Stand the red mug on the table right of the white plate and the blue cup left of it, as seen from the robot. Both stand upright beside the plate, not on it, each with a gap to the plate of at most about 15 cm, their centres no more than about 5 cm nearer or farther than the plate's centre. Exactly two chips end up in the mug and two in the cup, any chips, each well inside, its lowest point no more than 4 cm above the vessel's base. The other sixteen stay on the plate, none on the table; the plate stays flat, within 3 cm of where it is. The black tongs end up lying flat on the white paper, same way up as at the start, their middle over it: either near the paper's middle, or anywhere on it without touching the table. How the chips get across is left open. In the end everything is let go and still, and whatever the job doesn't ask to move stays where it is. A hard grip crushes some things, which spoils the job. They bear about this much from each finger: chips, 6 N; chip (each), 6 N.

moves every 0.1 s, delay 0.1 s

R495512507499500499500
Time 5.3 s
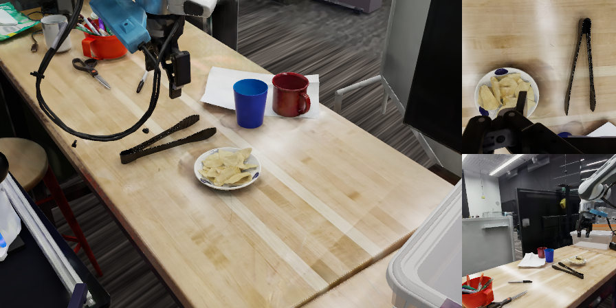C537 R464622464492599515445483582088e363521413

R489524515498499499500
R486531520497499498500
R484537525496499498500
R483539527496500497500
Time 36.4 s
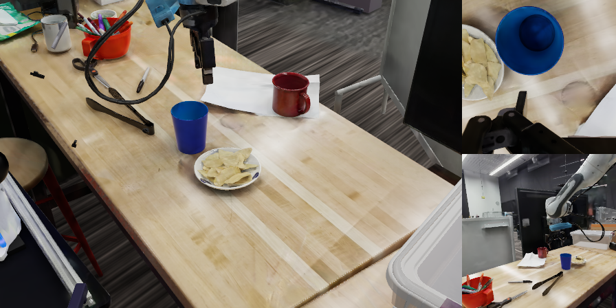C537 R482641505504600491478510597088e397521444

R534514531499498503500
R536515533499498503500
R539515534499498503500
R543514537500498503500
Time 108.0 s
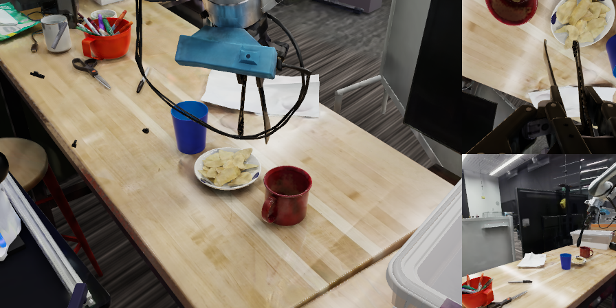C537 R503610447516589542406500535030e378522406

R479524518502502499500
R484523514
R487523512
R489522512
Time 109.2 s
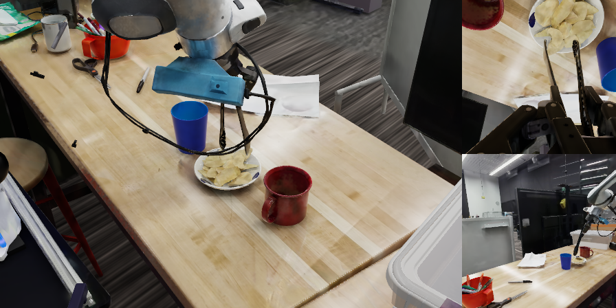C537 R495623455517588544406501535030e376523403

R498507507
R499506506
R499505505
R499504503
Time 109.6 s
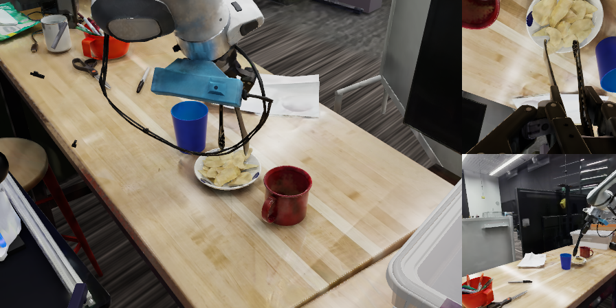C537 R494624457518588544406501535030e376523403

R500502501
hold
hold
hold
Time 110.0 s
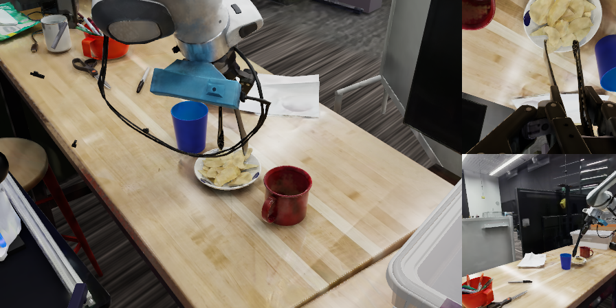C537 R494625457517588545407500536030e376523402

hold
hold
R501500499499500500492
R501500499499500500492
R501500499499500500494
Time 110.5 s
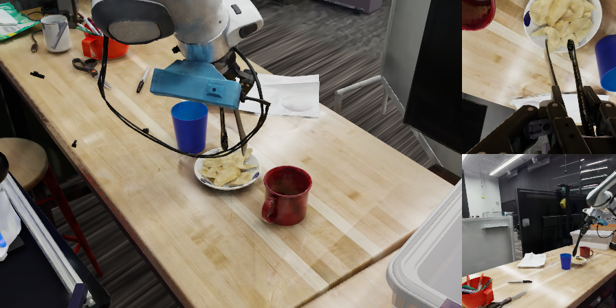C537 R494625457518588545407500537025e376523402

hold
hold
hold
hold
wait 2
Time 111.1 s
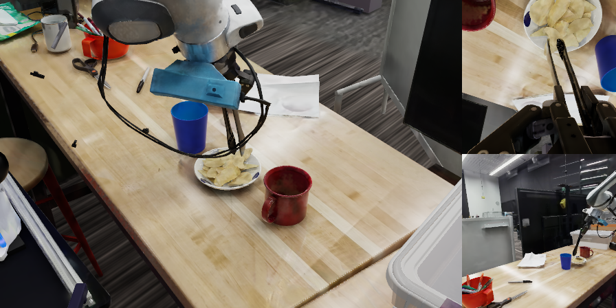C537 R494625457517588544407500537023e376523402

hold
hold
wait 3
R499499501500500500505
R499499501500500500505
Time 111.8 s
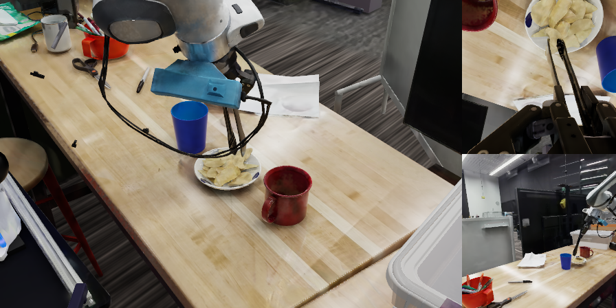C537 R494625457518588544407500537023e377523403

hold
hold
hold
hold
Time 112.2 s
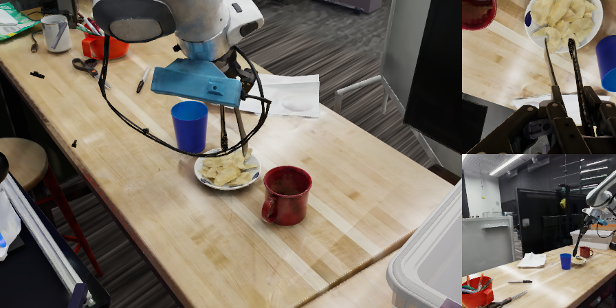C537 R494625457518588544407500537028e377523402

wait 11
R498505495506500499500
R497510491512500497500
R496514487517499496500
R495516490520498494500
R495511497517498495500
R497509507513498495500
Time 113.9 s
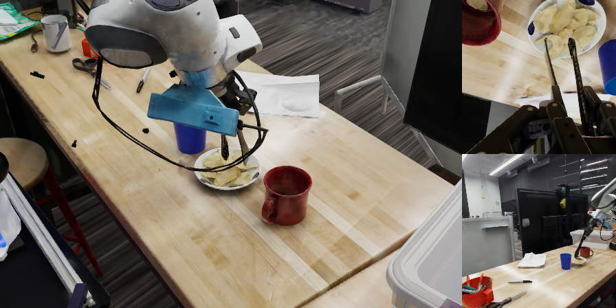C537 R494629451520583552408498538028e376525397

R500508514508498496500
R502506515505498497500
R503508514504498497500
R503509511503498497500
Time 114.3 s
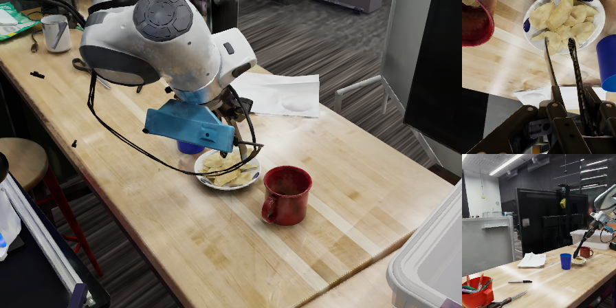C537 R493631452521579558407497538028e376528392

R504510508503499497500
R503511507502499498500
R503511507502499498500
R504511507
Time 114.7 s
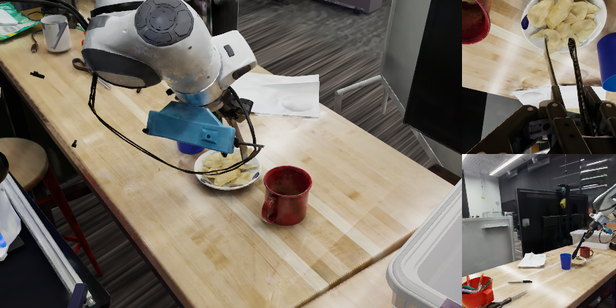C537 R493632454521578559407497537028e378528392

R504510505
R504509504
R503507502
R503506502
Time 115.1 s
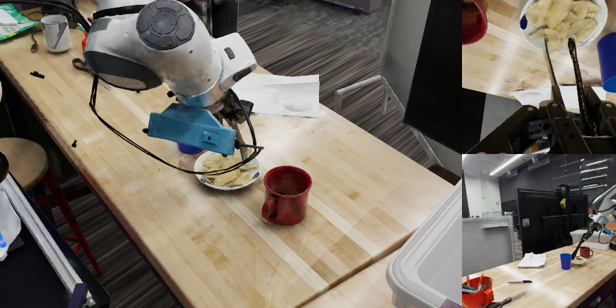C537 R493634455521578559407497537028e380528392

R503506502
R503506502
R503505502
R502504501
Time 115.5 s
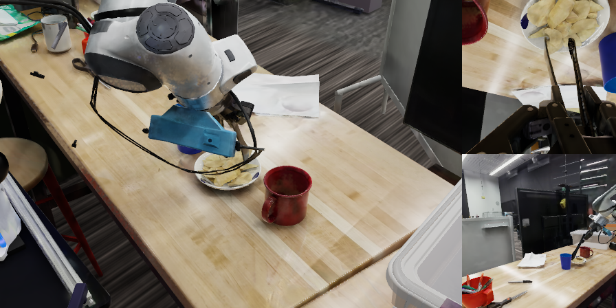C537 R494635455521577560407497537028e380528391

R501502501
hold
hold
hold
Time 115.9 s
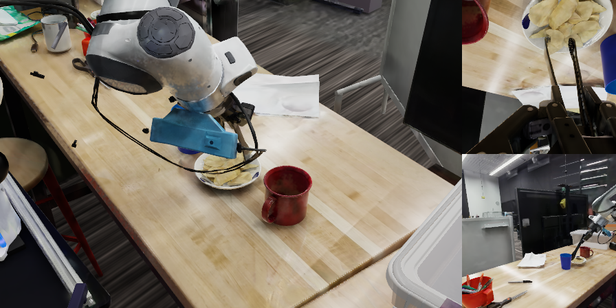C537 R494635455522577560407498536028e381528392

R500500500500500500494
R500500500500500500494
R500500500500500500495
hold
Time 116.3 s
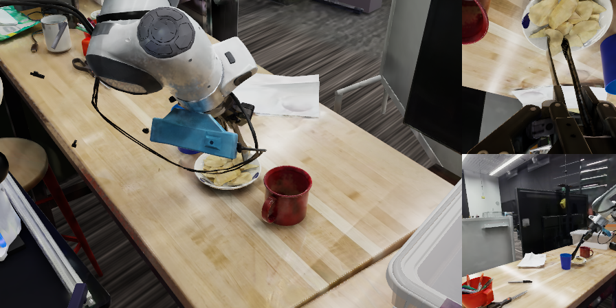C537 R494635455522577560407498536023e381528392

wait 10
R499494497
R498488494
R497475496498502501500
R496463498496503502500
R493448507493506504500
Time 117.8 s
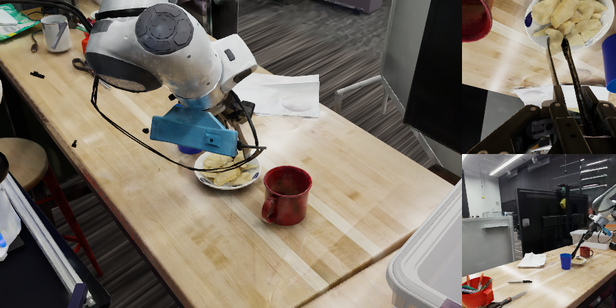C537 R494633455523577559407499537023e379528393

R492438514491507506500
R490432522488510508500
R490431526486512510500
R484447528485513511500
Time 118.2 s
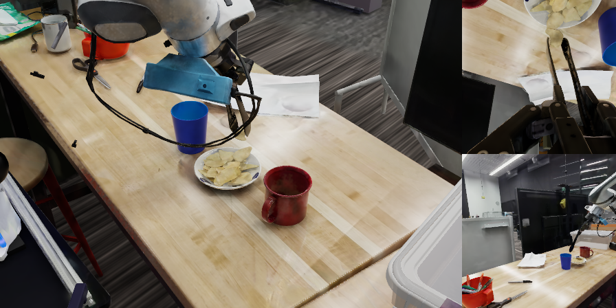C537 R494616462524582551409500543023e371525398

R479464528484513511500
R476478526485513511500
R473492525485513511500
R472501524485512510500
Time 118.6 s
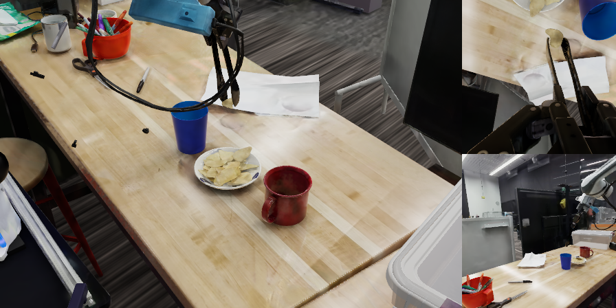C537 R489603474522589540414499551023e366523405

R473507522486512510500
R480508513488510508500
R484508509489510507500
R488507505489509507500
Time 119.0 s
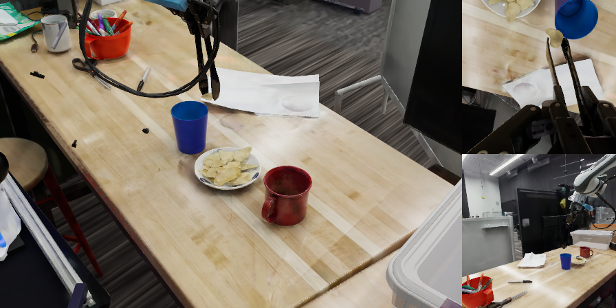C537 R481604485519593531418498557023e365522410

R489505503489509506500
R490504503490508506500
R492504501491507505500
R494503498491507505500
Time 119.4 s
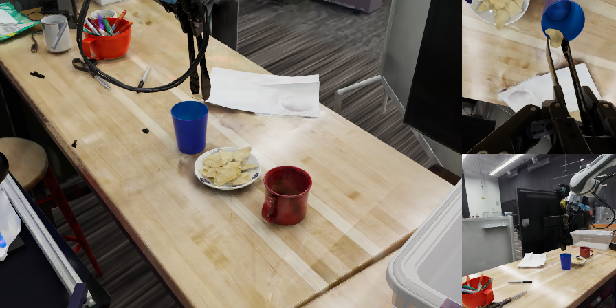C537 R477605489516595526420497560023e366521412

R495503496492507504500
R495502496492507504500
R495502496492506504500
R495502496492506504500
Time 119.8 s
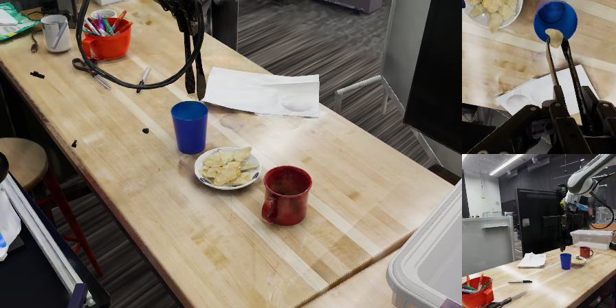C537 R475606492515596524422497562023e366521414

R497502494492505503500
R498501492493505502500
R499501491493505502500
R500501490494505502500
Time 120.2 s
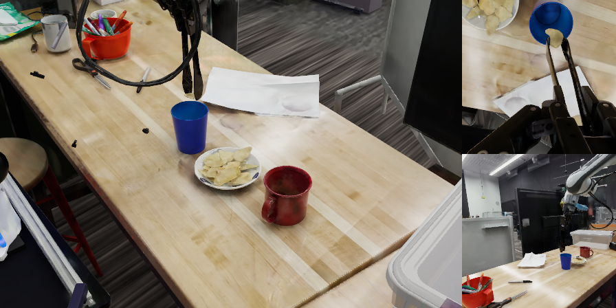C537 R474607493514596522422497563023e367520415

R500501489494505502500
R500501489494505502500
R500500491495504502500
R500500495496502501500
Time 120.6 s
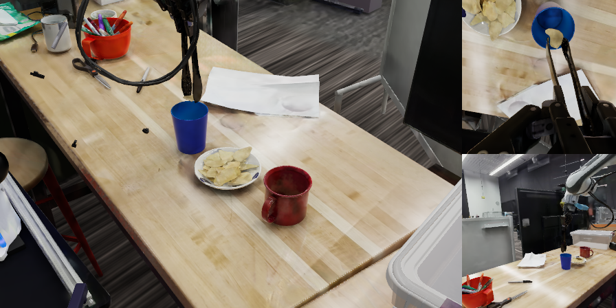C537 R474607492514597519424498565023e366520416

R501500497
hold
hold
hold
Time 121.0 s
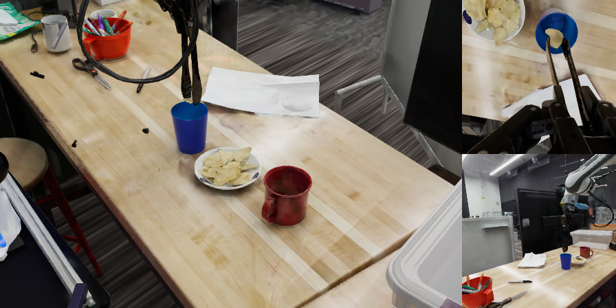C537 R474607491513598516425500566023e367520417

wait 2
R499505500
R499511500
R499522500
R499531500
R500540501
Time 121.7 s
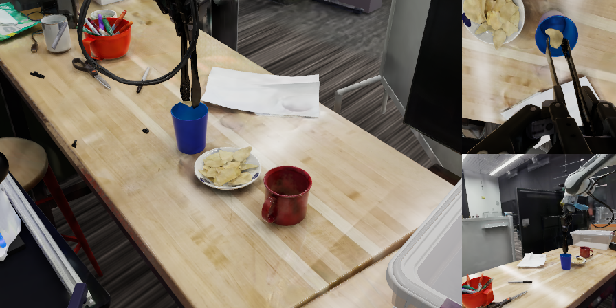C537 R474609491512598515425499566023e368520418

R502543501
R502541501
R502529500503500498500
R502523500503500498500
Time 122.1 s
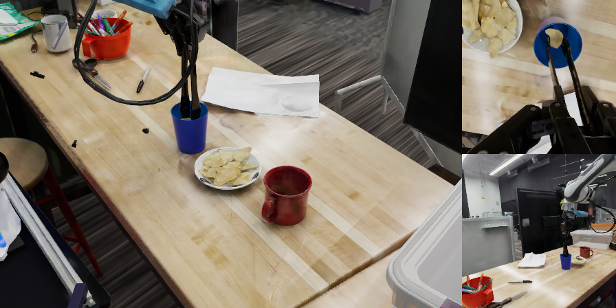C537 R474620491511598514425499566023e371519420

R502519500503500498500
R501518501503499498500
R501518501503499498500
R501516501503499498500
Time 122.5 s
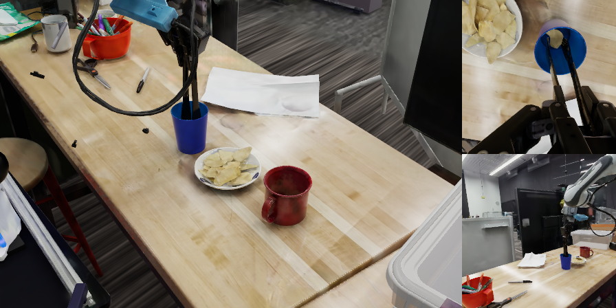C537 R474625491511598513425500567023e373519422

R501515501503499498500
R501514501504499498500
R500514501504499498500
R500512501504499498500
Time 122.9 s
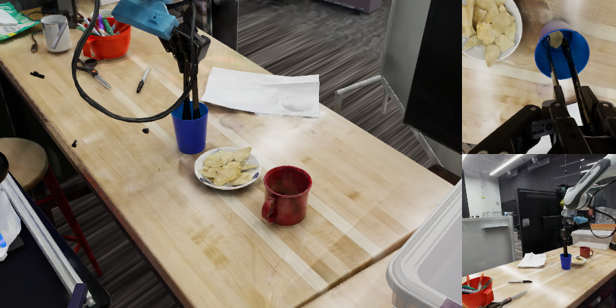C537 R474629490512598513426500567023e375518423

R499509501504499498500
R499506502504498498500
R499504502504498498500
R500503502504498498500
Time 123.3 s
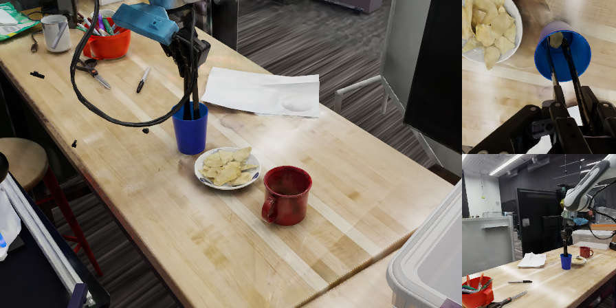C537 R474630490512598513426500567023e375518424

R500503502504498498500
R498503502503498499500
R497502502
R497500503
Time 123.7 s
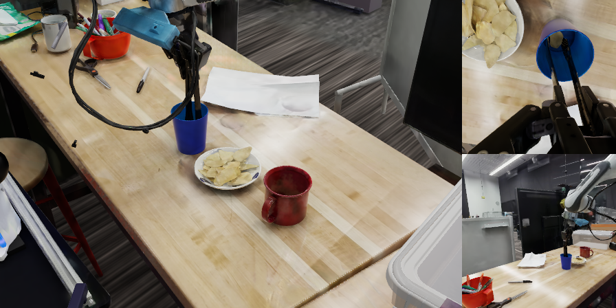C537 R475632490513598515425500566023e376518423

R498498503
R498498502
R499498500
R499498499
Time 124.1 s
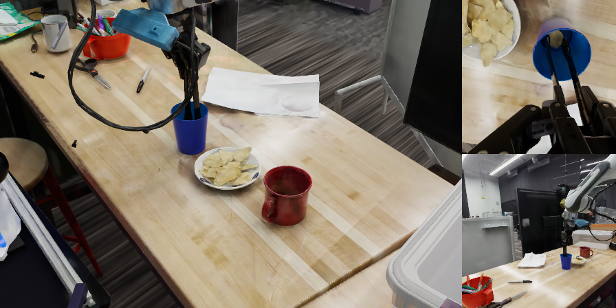C537 R474632491513598516424499565023e376518423

R500498499
hold
hold
hold
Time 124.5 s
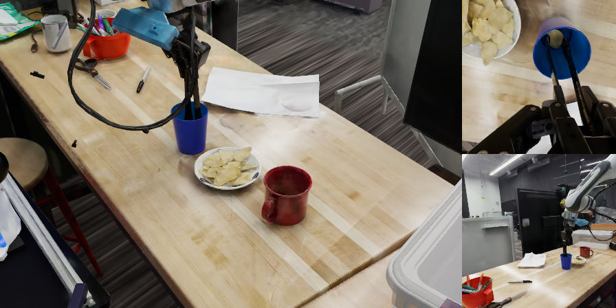C537 R475631491513598517424499566023e375518423

hold
R499501499500501500504
hold
hold
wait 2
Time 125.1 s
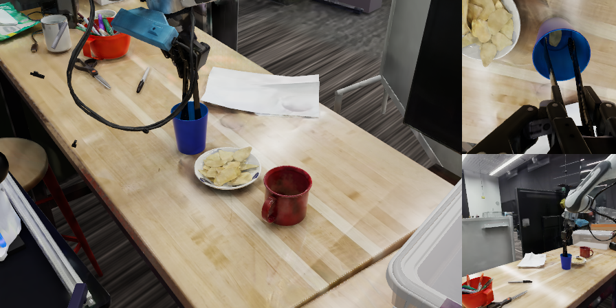C537 R474631491513598516424499566027e375518423

hold
hold
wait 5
R499480494503504499500
R497459488507507498500
